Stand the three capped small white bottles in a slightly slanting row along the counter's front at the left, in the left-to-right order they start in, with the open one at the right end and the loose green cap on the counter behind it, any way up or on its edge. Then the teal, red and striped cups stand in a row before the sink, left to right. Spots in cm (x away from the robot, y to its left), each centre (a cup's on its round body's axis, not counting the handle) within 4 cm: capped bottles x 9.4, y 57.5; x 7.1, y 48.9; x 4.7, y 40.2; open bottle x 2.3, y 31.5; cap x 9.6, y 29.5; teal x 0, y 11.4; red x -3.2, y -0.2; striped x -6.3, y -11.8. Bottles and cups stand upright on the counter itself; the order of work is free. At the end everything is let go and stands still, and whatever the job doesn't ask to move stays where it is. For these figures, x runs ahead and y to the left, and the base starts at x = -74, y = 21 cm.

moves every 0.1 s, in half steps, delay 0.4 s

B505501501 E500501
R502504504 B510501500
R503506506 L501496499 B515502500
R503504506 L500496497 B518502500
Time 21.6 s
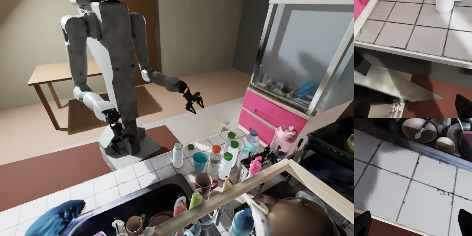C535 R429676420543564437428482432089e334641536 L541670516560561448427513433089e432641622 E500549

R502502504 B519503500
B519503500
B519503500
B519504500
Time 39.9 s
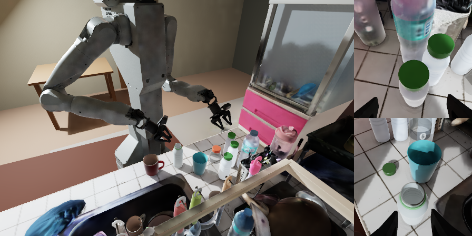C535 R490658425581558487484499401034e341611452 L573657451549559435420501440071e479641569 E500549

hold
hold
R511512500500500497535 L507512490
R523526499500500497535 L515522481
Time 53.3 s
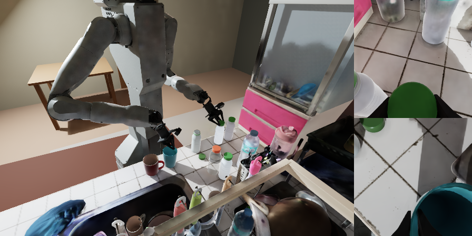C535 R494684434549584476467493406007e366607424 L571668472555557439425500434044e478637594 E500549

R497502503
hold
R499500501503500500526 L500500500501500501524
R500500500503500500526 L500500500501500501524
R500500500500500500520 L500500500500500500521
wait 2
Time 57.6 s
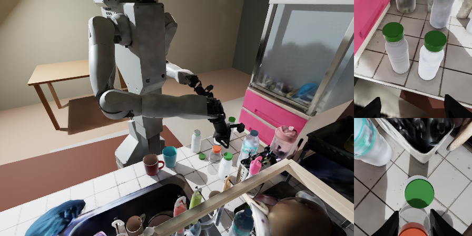C535 R562652405540590483460501408039e432597411 L558653504554557439425500434066e464621624 E500549

R516520488
R508510500
R505506507e507488495
R500504508e505488494
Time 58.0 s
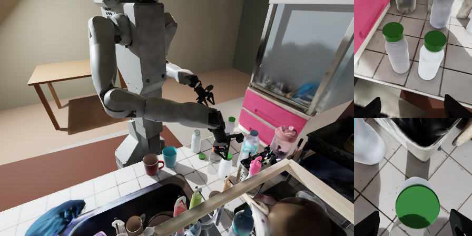C535 R563666402538591483459500409072e435595411 L558653504554557439425500434066e464621624 E500549

R503496503
R504494498
R503496503
R499502504
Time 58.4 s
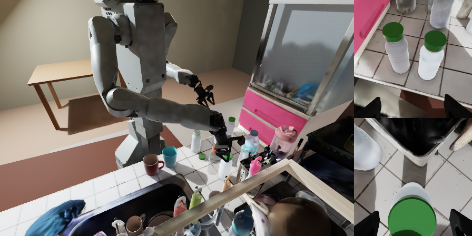C535 R564669403538591483460500409072e437595411 L558653504554557439425500434066e464621624 E500549

hold
hold
R499502501500500500460
R500500500500500500460
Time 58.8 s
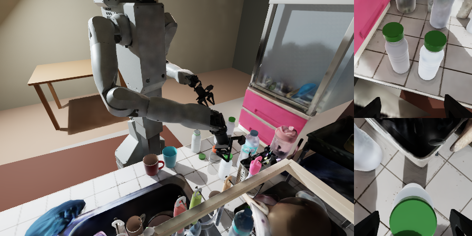C535 R564667402539590482459500409072e437594411 L558653504554557439425500434066e464621624 E500549

R500500500500500500460
R500500500500500500460
R500500500500500500460
R500500500500500500460
R507484501
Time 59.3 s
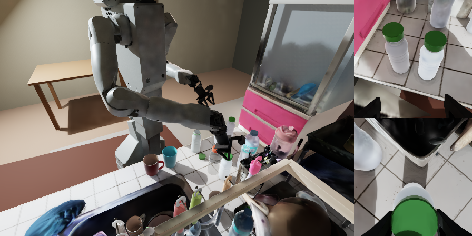C535 R564667402539590482459500409044e437594411 L558653504554557439425500434066e464621624 E500549

R513466504
R536466522500496500490
R563468541501492499490e558470507
R546478583501482499490e543470501
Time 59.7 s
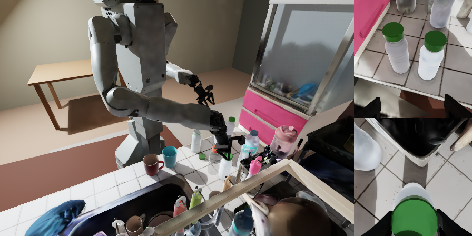C535 R564667402539590482459500409044e438594411 L558653504554557439425500434066e464621624 E500549

R520474602500474497490
R481478613500468497490
R454492612499468501490
R440500616500470503490e468490479
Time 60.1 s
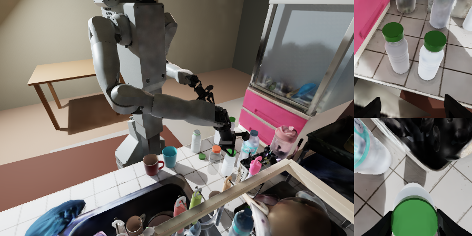C535 R570663407539591484463500407044e442591411 L558653504554557439425500434066e464621624 E500549

R443500619501470501490e474492484
R448498613501474499490
R456492604500482497490
R457506588500488500490
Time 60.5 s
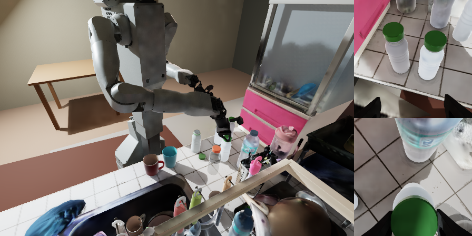C535 R565660434542591494486500401044e441589409 L558653504554557439425500434066e464621624 E500549

R460518582501492501490
R470524559
R482524543
R491522527
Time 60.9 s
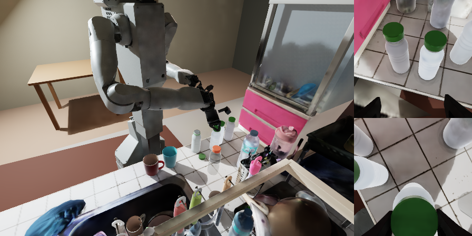C535 R558659452543590499499499400044e438589408 L558653504554557439425500434066e464621624 E500549

R494520519
R496516510
R499514507
R500512506
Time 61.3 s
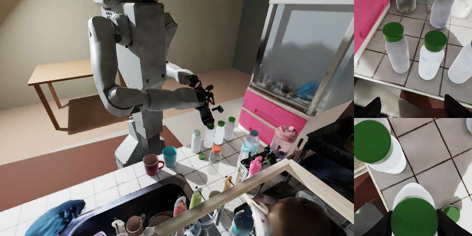C535 R552664462542591500501499400044e436593410 L558653504554557439425500434066e464621624 E500549

R500512503
R500508503
R500504503
hold
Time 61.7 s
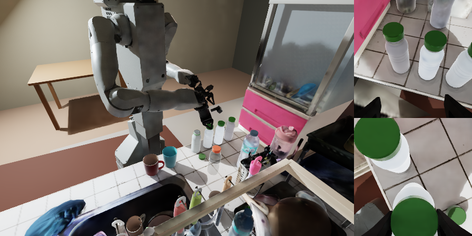C535 R551666464543590500502499400044e436595411 L558653504554557439425500434066e464621624 E500549

hold
hold
hold
R499502501501500501524
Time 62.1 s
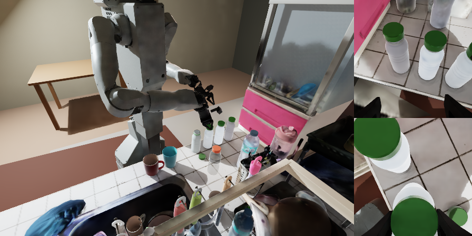C535 R551667464543590500502499400044e436595411 L558653504554557439425500434066e464621624 E500549

R499502501501500501524
R500502500500500500521
hold
hold
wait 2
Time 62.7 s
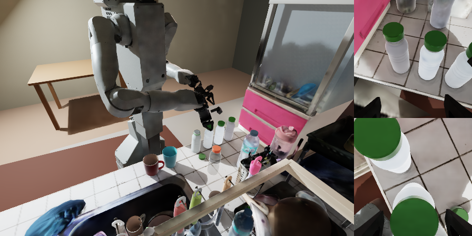C535 R551668464543590500502500400064e436596411 L558653504554557439425500434066e464621624 E500549

R494476497
R488454495
R483430468500502500500
R487414434
R486430385497514497500
R487452355496522499500
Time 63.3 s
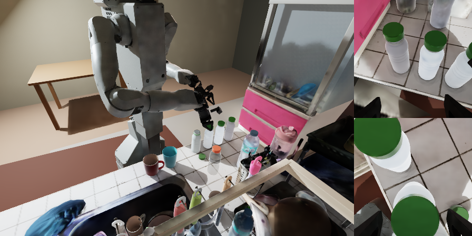C535 R550667465542591501501500400066e435595411 L558653504554557439425500434066e464621624 E500549

R482478342496526502500e450446457
R482488345497526500500e454450461
R489486343496526499500
R492486340494526497500
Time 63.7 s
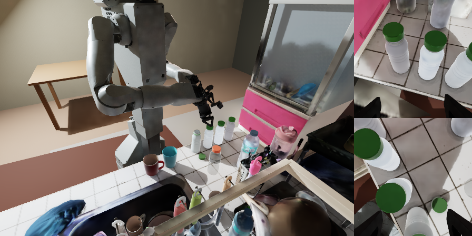C535 R548652452543590499497501400066e429588404 L558653504554557439425500434066e464621624 E500549

R490502345496524499500
R489514349499524499500
R491534350497522500500
R494546356497520500500
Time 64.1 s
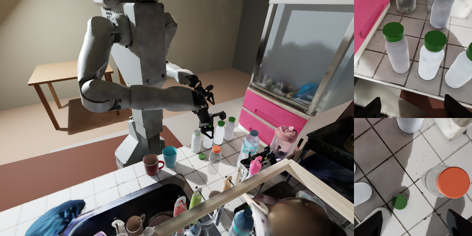C535 R545650423542590490479499402066e421581398 L558653504554557439425500434066e464621624 E500549

R499560368497514500500
R502572385497508500500
R505566409
R505552423
